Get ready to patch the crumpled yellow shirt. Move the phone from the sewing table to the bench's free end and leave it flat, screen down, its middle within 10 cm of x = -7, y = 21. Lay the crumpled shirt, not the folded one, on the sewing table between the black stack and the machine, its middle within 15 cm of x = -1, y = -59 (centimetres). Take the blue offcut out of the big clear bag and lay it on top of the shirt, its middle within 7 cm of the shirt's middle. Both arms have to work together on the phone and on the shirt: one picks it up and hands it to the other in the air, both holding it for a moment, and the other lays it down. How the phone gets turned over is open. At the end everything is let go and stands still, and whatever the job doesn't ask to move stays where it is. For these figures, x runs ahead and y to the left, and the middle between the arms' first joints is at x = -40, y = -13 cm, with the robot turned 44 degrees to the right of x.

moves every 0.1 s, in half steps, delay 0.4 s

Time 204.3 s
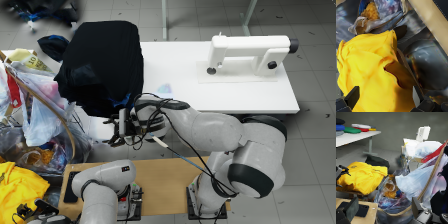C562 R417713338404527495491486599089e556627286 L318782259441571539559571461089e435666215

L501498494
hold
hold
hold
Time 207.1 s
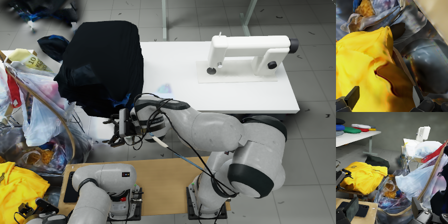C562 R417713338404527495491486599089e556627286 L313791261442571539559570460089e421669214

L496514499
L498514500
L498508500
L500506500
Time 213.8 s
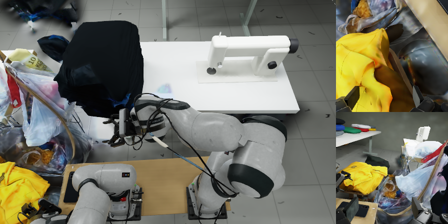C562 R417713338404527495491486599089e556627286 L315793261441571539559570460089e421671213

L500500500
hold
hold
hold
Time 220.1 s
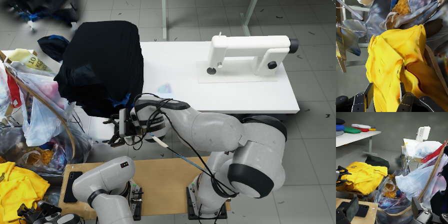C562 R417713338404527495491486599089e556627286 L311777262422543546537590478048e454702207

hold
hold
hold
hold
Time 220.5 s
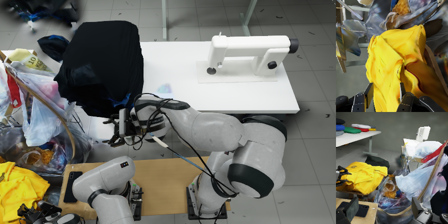C562 R417713338404527495491486599089e556627286 L312777262422543546537590478048e454702207

L498500498494498487507
L496500497488496474507
L490496496481494467512
L481494503483494469507
L495512495486492472512
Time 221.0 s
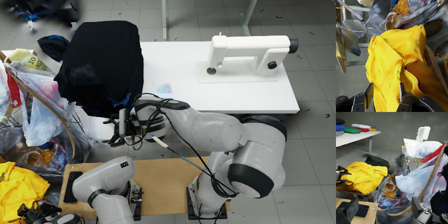C562 R417713338404527495491486599089e556627286 L312777261423544546538590479049e451698208

L506516489486492472507
L499514494486494472512
L488508500484494473507
L490508498489496482505
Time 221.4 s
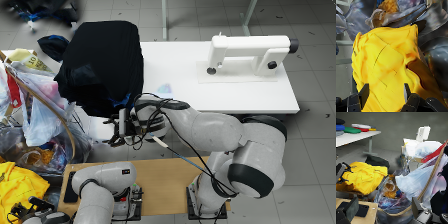C562 R417713338404527495491486599089e556627286 L310777262433565537557576470063e426665216

L497512493490496484507
L499518492493496483507
L495516491491496480507
L490506498492496489500
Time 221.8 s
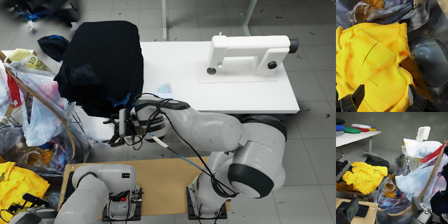C562 R417713338404527495491486599089e556627286 L310780261446579528572561466076e415650230

L495508495494496489507
L501514494494496487507
L497516495492498485505
L491512495490496486500
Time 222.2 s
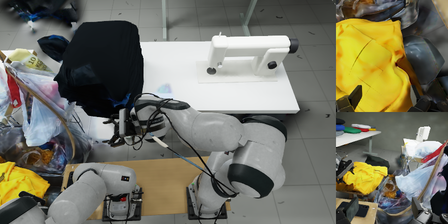C562 R417713338404527495491486599089e556627286 L309782260455587522579549465083e410645237

L494514497495498491500
L499514496
L501512494
L498512498
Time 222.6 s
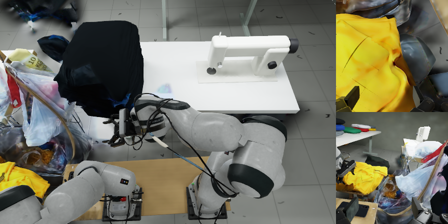C562 R417713338404527495491486599089e556627286 L309785260464592517585540464090e406643243

L496510501
L496510499
L496512499
L496514499
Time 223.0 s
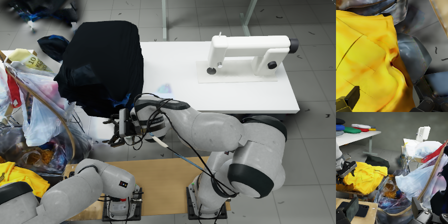C562 R417713338404527495491486599089e556627286 L309788259466593515586537465089e403643245

L496512499
L498512500
L498514498
L498514498
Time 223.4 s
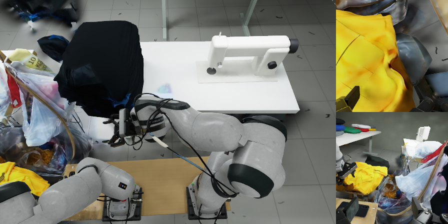C562 R417713338404527495491486599089e556627286 L309790259466593515586537464089e400644245

L500500500
L500500500
hold
hold
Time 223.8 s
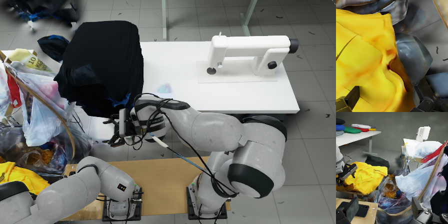C562 R417713338404527495491486599089e556627286 L309792259466593515586537464089e398645245

hold
hold
hold
L509502495
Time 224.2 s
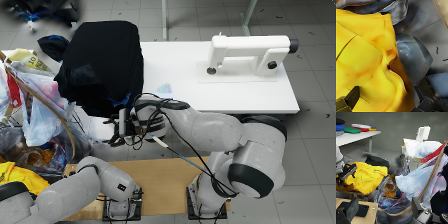C562 R417713338404527495491486599089e556627286 L309792259466593515586537464089e398645245

L517502493498500502500
L526506490
L532508491
L531508493
L532508491
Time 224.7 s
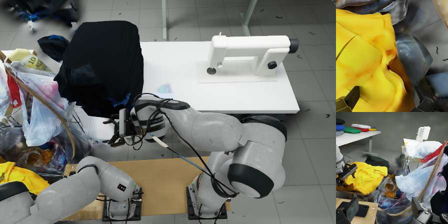C562 R417713338404527495491486599089e556627286 L309792259466593515586538464089e398645245

L536510489
L534510491
L536512491
L538512492
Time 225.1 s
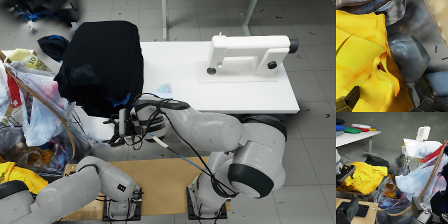C562 R417713338404527495491486599089e556627286 L313792258464592514585539464089e399644246

L538512492
L534512491
L530512490
L530512488
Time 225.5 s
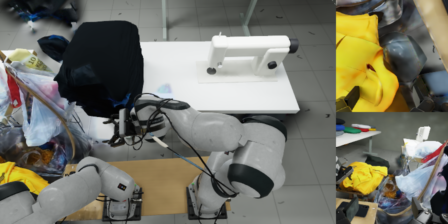C562 R417713338404527495491486599089e556627286 L317793257464592514585539464089e401644245

L532512489
L532512491
L525510494
L519508495
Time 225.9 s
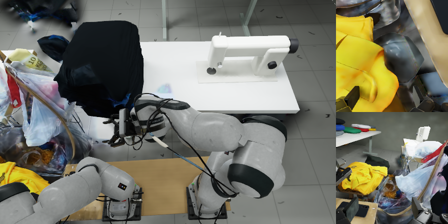C562 R417713338404527495491486599089e556627286 L320793256464592514585539464089e402643245

L515506496
L513504496
L512504498
L500500500500500500500
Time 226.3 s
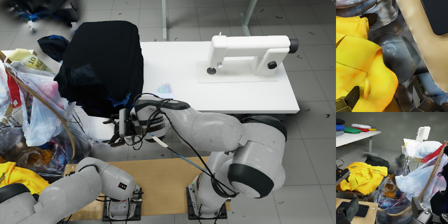C562 R417713338404527495491486599089e556627286 L323794255464592514585539464089e403643244

hold
hold
hold
hold
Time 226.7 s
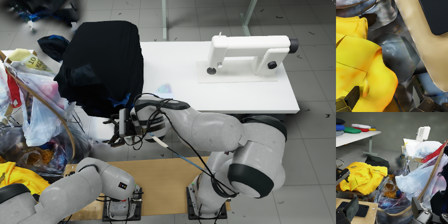C562 R417713338404527495491486599089e556627286 L323794255464592514585539464089e403643244

hold
hold
hold
hold
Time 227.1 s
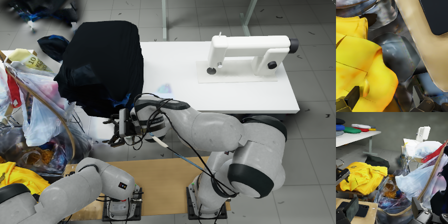C562 R417713338404527495491486599089e556627286 L323794255464592514585539464089e403643244

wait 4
L497498504505510509500
L495496509511520518500
L494500511516524525500
L493504509516524527500
L488502514516524525500
L485500516517524523500
L487498508520520525500
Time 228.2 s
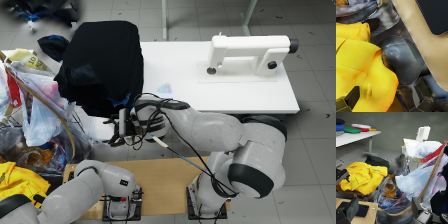C562 R417713338404527495491486599089e556627286 L322793256459588522578547459089e408648236

L488500510522516528500
L483498516520510527500
L480498511519504523500
L480494511513498518500
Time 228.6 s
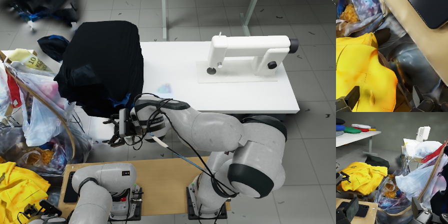C562 R417713338404527495491486599089e556627286 L320794259450577539561564454089e427670214

L481494507510496514500
L494488499505494509482
L499482492503494507482
L508476485501494504467e545512513
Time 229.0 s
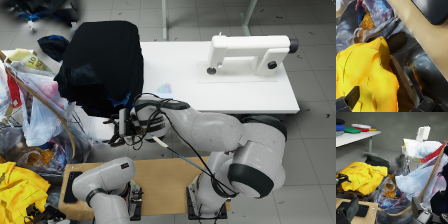C562 R417713338404527495491486599089e556627286 L318795262440560552546580461089e450698206

L515476482501494504478
L517474482503494507466
L517472484507496509473
L514478488503498507468
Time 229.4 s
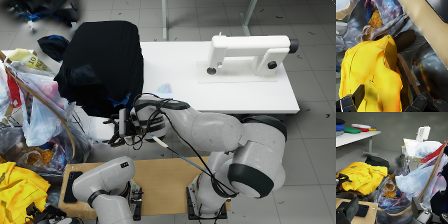C562 R417713338404527495491486599089e556627286 L317793263435555553543584466073e455706207

L510482485502500502478
L505488493498500500465
L497492495500500500476
L496496497500498502478e504504503
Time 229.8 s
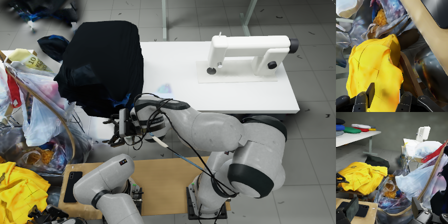C562 R417713338404527495491486599089e556627286 L320789260432551552542586470044e464709210

L499498496500500502484
L501502494498500500486
L503502494498500500487
L501502496498500500487
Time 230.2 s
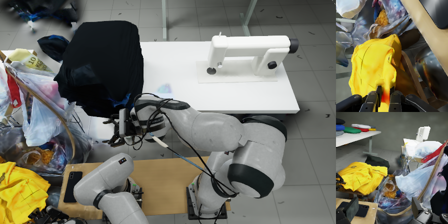C562 R417713338404527495491486599089e556627286 L321787259431550552541587471016e468710212

L501500496
hold
hold
hold
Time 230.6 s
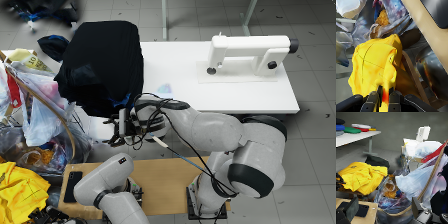C562 R417713338404527495491486599089e556627286 L321787259431550552540587470014e469711212

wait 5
L500456500
L500410500
L506378511497502493490
L513382522493504491490
L515392537486506484490
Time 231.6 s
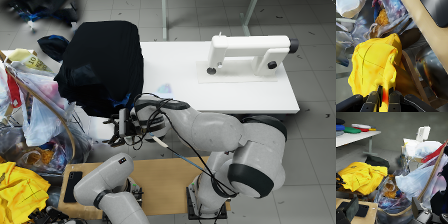C562 R417713338404527495491486599089e556627286 L321786258431550552540587470013e470709213

L517396545481508479490
L523400550476508474490
L523400548476508474490
L525402548476510474490e511450534
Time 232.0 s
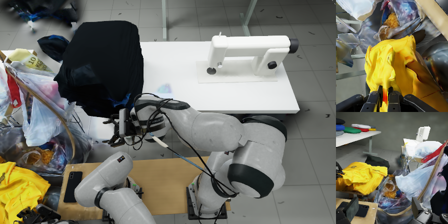C562 R417713338404527495491486599089e556627286 L322768259433554551543584466012e473697215

L525402550476510474490
L526402555478508474490
L532404558478510474490
L541410561478510474490
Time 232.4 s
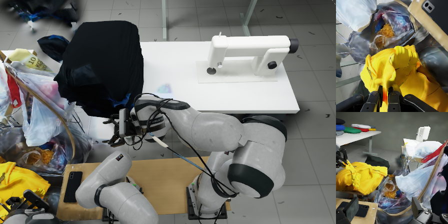C562 R417713338404527495491486599089e556627286 L325748267446573543553569451012e473675223

L549414562479508477490
L561426566481508479490
L568436567485508481490
L564452558488506486490
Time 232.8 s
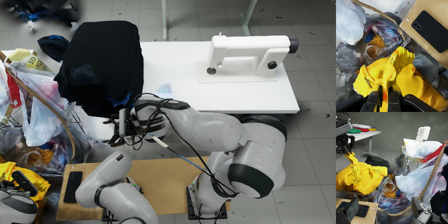C562 R417713338404527495491486599089e556627286 L332727278466589529561545434012e471666227

L557466551491504491490
L554474545493504491490
L536484530499502496490
L538482530499502496490
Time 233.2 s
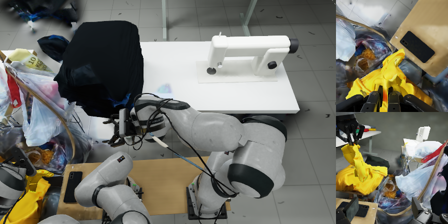C562 R417713338404527495491486599089e556627286 L344713290481597518562526426012e467660229

L549486538497504495490
L565480551493504493490
L537486534
L536486528499502496490
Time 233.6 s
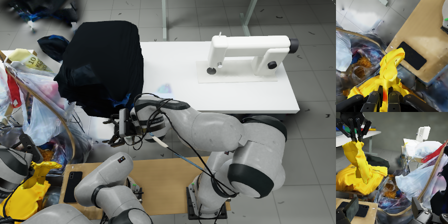C562 R417713338404527495491486599089e556627286 L353708297486598513563519424012e467658230

L545484535497502493490
L565478551495504493490
L539486532
L536488528499502496490
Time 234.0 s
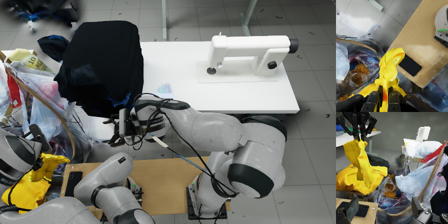C562 R417713338404527495491486599089e556627286 L362705304489599509562514423012e467658230

L545486533497502493490
L558478545493504493490
L538484532495502495490
L529490523499502496490
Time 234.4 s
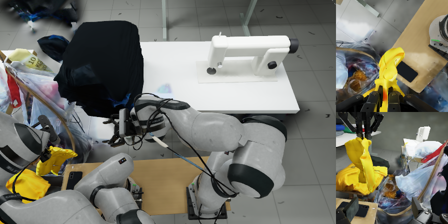C562 R417713338404527495491486599089e556627286 L371701310493600507561510422012e466657231

L529492521501502496490
L533490523499502496490
L525492520
L520494517498502498490
